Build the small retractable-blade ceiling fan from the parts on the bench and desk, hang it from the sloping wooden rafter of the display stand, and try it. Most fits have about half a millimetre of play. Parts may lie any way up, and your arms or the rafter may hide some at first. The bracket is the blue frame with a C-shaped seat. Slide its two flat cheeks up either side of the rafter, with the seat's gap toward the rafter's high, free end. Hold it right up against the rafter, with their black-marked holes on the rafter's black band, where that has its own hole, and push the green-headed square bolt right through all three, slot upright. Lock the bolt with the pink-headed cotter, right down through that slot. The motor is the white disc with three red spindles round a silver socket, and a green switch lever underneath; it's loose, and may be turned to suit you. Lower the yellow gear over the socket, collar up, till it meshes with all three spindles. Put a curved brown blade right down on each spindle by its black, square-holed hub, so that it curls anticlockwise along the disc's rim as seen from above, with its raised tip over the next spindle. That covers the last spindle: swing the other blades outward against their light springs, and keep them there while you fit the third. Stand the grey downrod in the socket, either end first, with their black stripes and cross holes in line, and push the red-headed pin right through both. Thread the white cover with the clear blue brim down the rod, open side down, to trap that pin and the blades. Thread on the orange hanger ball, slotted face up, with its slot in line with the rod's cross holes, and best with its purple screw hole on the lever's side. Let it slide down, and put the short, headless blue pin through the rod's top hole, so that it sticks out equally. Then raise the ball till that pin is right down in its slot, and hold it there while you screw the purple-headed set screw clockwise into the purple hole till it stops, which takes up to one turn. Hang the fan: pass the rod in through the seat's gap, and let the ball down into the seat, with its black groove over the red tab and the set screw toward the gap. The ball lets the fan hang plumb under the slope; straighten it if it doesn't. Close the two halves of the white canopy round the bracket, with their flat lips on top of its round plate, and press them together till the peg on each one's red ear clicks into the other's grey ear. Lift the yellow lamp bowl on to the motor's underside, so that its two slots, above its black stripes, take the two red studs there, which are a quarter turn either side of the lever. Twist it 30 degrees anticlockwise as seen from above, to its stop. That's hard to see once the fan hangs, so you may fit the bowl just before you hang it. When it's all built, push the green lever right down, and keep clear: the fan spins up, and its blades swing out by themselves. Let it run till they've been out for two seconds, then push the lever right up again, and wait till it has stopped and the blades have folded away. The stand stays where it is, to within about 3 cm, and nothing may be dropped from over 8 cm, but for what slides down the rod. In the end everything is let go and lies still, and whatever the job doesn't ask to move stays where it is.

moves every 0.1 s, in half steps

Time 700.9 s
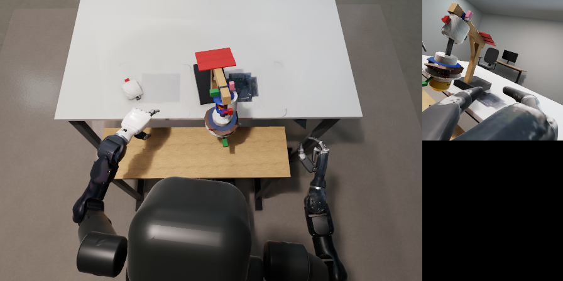C568 R582729343439487578578471556025e593744234 L443746370532586539537451579087e395745285

R547568481487508521500 L479494527507506526500
R525546487491504513500 L476492533510508532500
R508520492 L472496538512508535500
R500504496 L468494544514508537500
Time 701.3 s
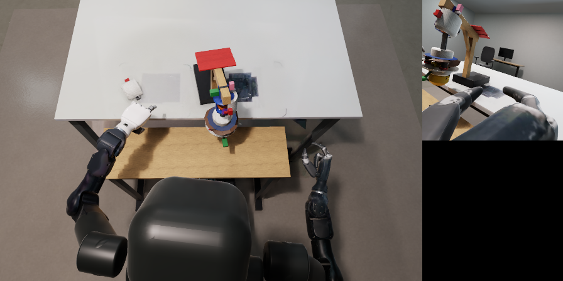C568 R587736341442487581581479555025e590746231 L438746376514589543551456574087e391740290

R500502498e482512497 L470496544512508537500
R500502496e478514497 L470498546512510539500
R498506498 L472498548512510537500e472444538
R496506498 L471500550512508537500e472440540
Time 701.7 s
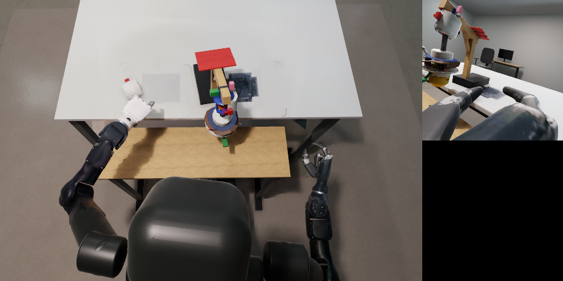C568 R587735341443486581581480554025e588747231 L434749384495587550566466567087e388733296

L463498554514508541500
L463498558514508539500
Re482512501 L471506556512508537500
Re482512501 L475512557512508537500e500452540
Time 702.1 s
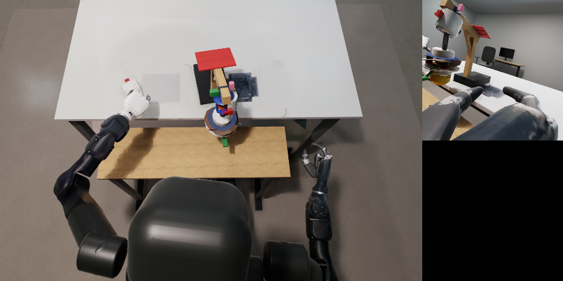C568 R587736341442487580581479555025e587748231 L427751394475578558577480560087e387725302

L481516557510510538500e504452544
L473512560512508537500
L477506555512506529500
L486510541507504522500
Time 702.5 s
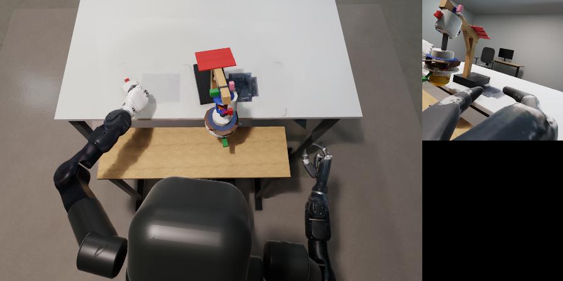C568 R587736341442486581581480555025e585749231 L421755404461566564583495556087e389720308

L494514530505504514500e515480525
Re484510503 L495512526502502508500e511480521
Re484510503 L493506522502502506500
L495500520
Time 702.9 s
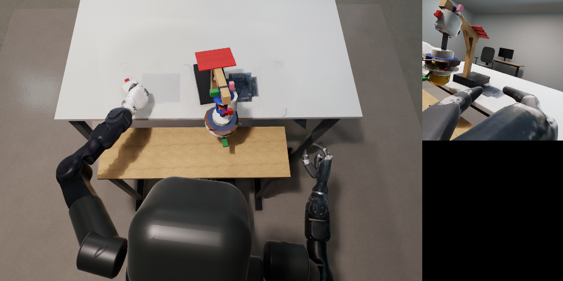C568 R587736340443486581581480554025e584750231 L419758408458563565584499554087e391718311

L499504516502502504500
L499506514
L499506514
L499504514502502502500
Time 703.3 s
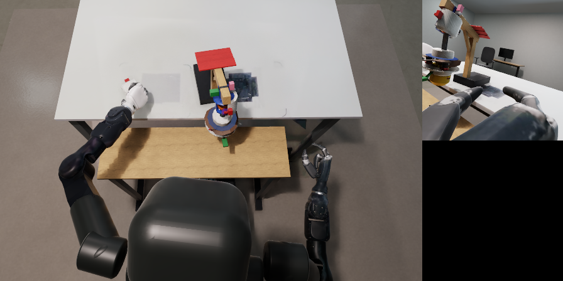C568 R587736340442486581581480555025e583750231 L418760410458562566584500554087e392718312

L501502510
Re488508503 L502498506
Re488508503 L504496504
L504496504
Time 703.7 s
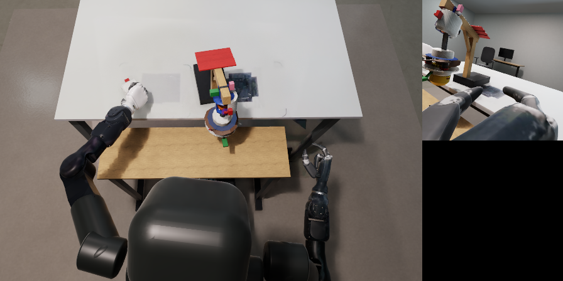C568 R587736340442486581581480555025e582751231 L418760411458562566584501554087e393718313

L504498504
L504498504
L504498502e500490506
Le498490504
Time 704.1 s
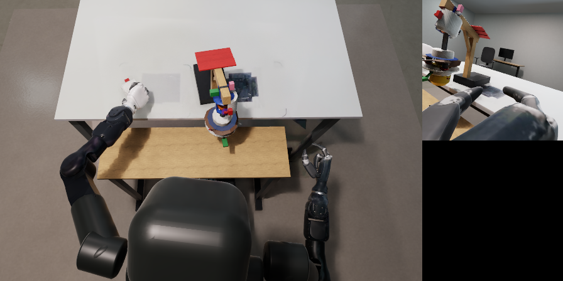C568 R587736340442486581581480555025e582751231 L419760411458562567585500553087e393717313

L500496502
L496496502
hold
hold
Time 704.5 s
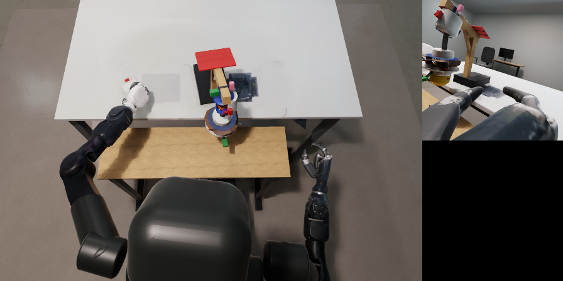C568 R587736340442486581581480555025e582751231 L419760411458561567585501553087e393717313

hold
hold
hold
L496506504
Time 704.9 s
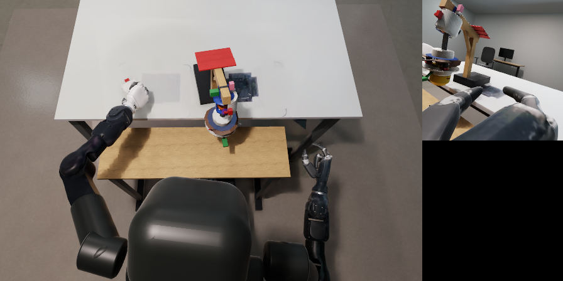C568 R587736340442486581581480555026e582751231 L418760411458561567585500553086e393716314

L493510510500498500500
L494510508
L502508508
L502508508
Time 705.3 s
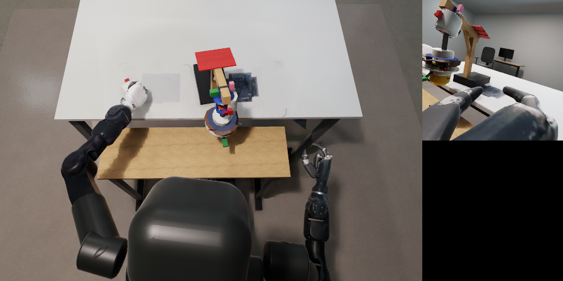C568 R587736340442486581581480555026e582751231 L416762413457562566584500554086e395717314

L499510510
L499510510
L499510510
L499508510
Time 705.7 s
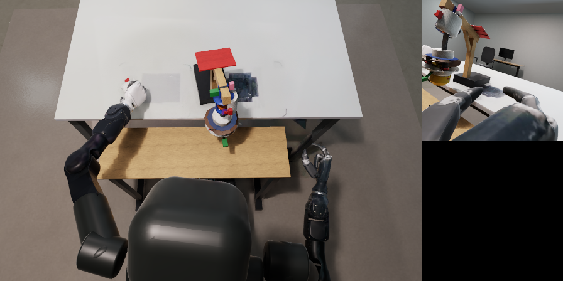C568 R587736340442486581581480555026e582751231 L415763415457562566584500554086e397717315

L500506506
L504502502
L506502502
L506502502
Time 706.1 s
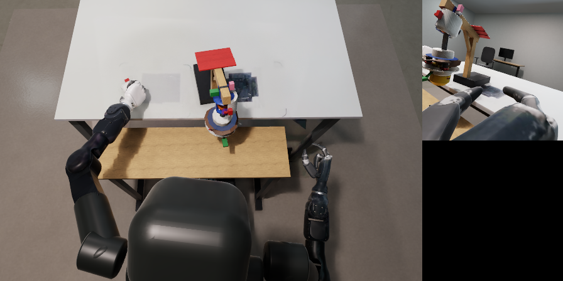C568 R587736340442486581581480555026e582751231 L415764415457562566584500554086e397717316

L506500500
L506500500
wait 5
L502502500
hold
hold
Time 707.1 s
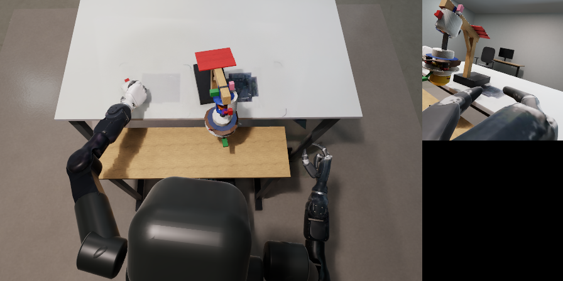C568 R587736340442486581581480555026e582751231 L416764415457562566584500554086e398717316

hold
hold
L498500500500500502460
L498500500500500502460
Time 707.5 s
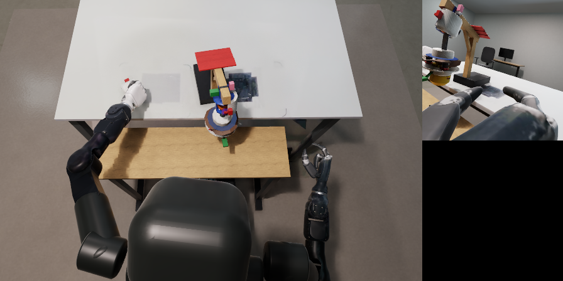C568 R587736340442486581581480555026e582751231 L416764415457561566584501554066e398717316

L500500500500500500460
L500500500500500500460
L500500500500500500460
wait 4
L500478500
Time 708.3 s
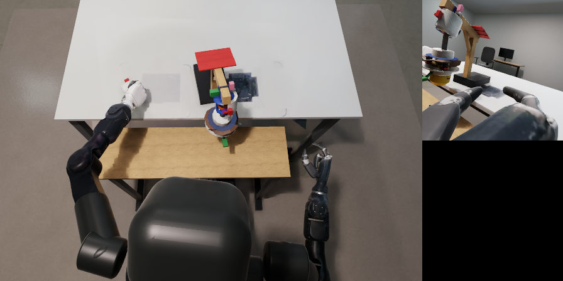C568 R587736340442486581581480555026e582751231 L416764415457561566584501554066e397717316

L500456500
L511424481503504484490
L516402463506504468490
L519406445508506464490
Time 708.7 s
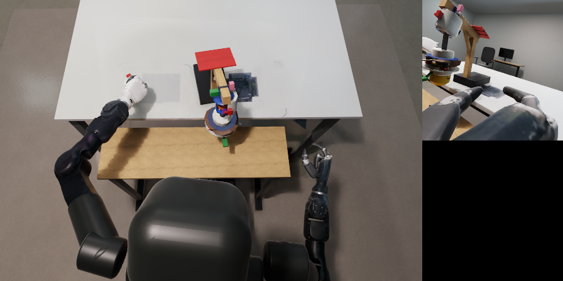C568 R587736340442486581581480555026e582751231 L421749411468565569585487552066e390713313

L519426435504506466490
L526440431504506464490e443492451
L535442434504504462490e454498454
L537446436504504464490
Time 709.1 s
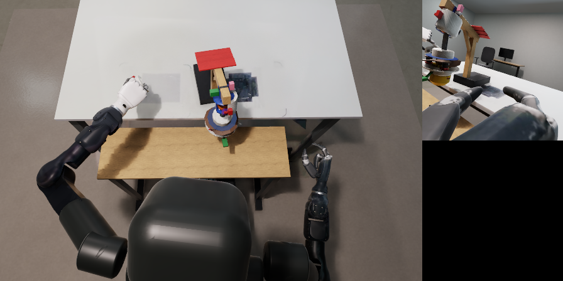C568 R587736340442486581581480555026e582751231 L429735399489569572580463548066e380712304

L543450438504506464490
L547458439504506464490
L549464443504506462490
L551470447504506462490
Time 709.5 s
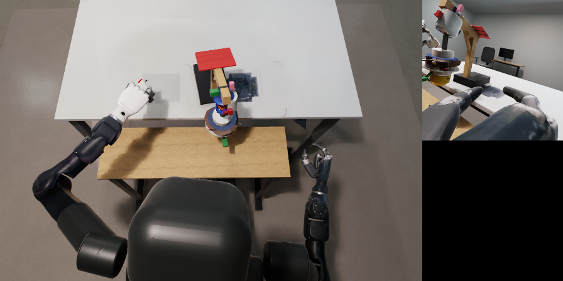C568 R587736340442486581581480555026e582751231 L438725388509566574569442543066e377716299

L551472451504506464490
L542484466501506474490
L544484468501506474490e525554483
L550476465504506468490e537568480
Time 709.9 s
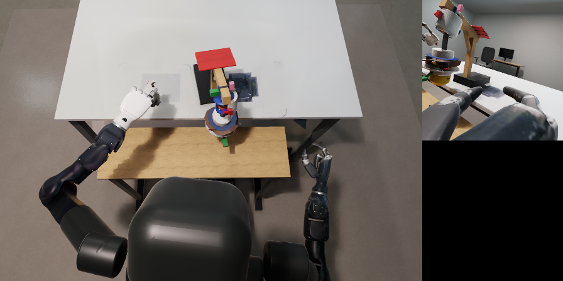C568 R587736340442486581581480555026e582751231 L446719382524561575557428540066e380723296

L544488470503506474490
L548496469501506472490
L556482469504504466490
L545484476503504474490e553562485
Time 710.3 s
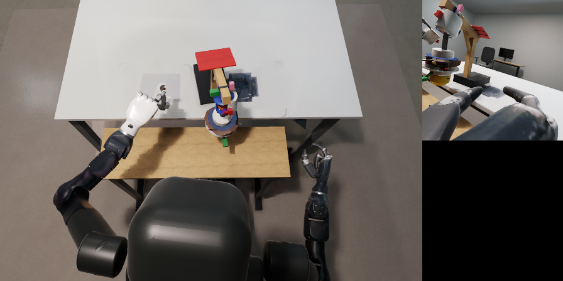C568 R587736340442486581581480555026e582751231 L456716377537554575545418536066e387733293

L551488475503506474490e567570482
L559484473502506464490
L553492473501506472490
L553490477503506472490e573554480
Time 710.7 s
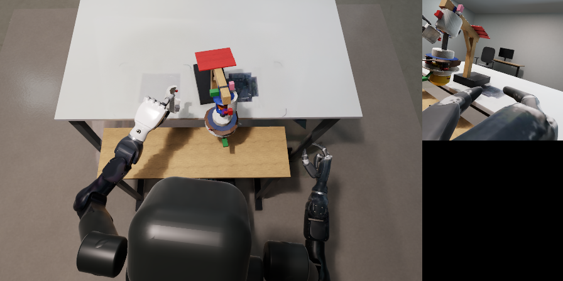C568 R587736340442486581581480555026e582751231 L465714373548545575531411534066e398744291

L559484477504504468490e593560477
L555490479503506472490
L559492477501506472490
L561486479502504470490
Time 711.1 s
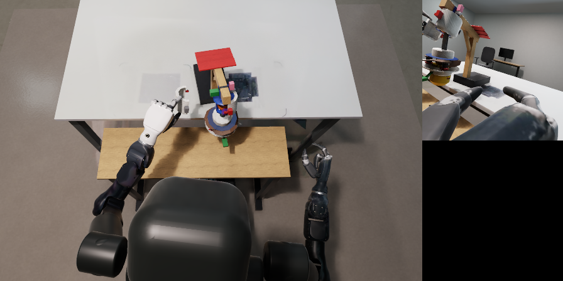C568 R587736340442486581581480555026e582751231 L474710369557533575515406531066e412751288

L559488481503504472490e599538475
L553488479501504480490e593532473
L543488482499502482490
L537488482499504486490
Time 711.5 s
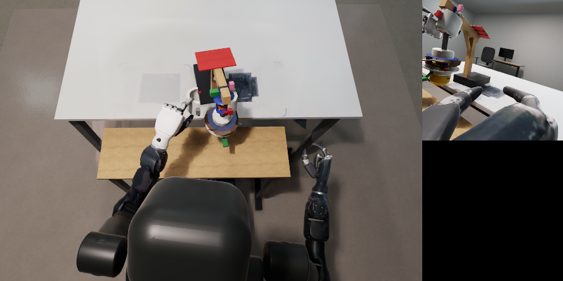C568 R587736340442486581581480555026e582751231 L484708366563525574504405530066e426756285

L529490486499504488490
L521490489502502492490e545510484
L516490491502500494490e543510484
L514494491500500492490
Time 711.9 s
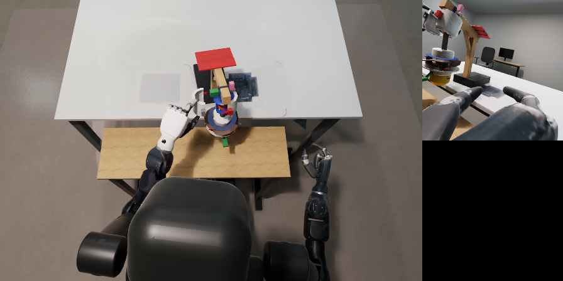C568 R587736340442486581581480555026e582751231 L488706364565522573499404529066e433758283

L514496491500500494490
L514494491502500494490
L514492491502502494490
L508494494
